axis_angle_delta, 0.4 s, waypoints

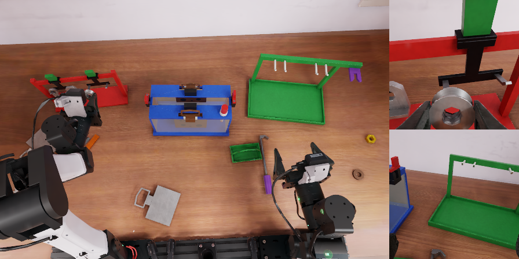R 243 -237 167, 99 9 -12, 11 -99 10, 91. L 454 344 108, 98 -6 -21, -6 -100 0, 33. Camera 72 27 797, 35 -1 -94, -4 -100 0

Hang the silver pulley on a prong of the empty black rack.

right rotation: 0.00 -0.89 -0.45 0.1
left position: -0.1 -0.2 0.2; rotation: -0.12 -0.15 0.98 3.3; gripper: 0.0
